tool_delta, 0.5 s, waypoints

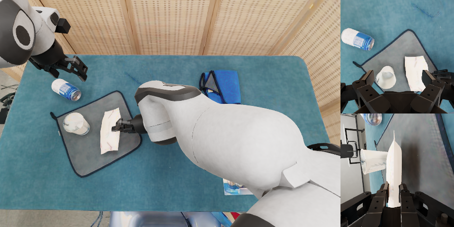R -198 699 202, -86 51 -2, 51 86 0, 15. L -312 506 320, 2 100 0, 99 -2 -15, 85. Camera 773, 1 93 36, 100 -1 0

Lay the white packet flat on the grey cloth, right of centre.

R503511516501501499485 L497493494502499500501
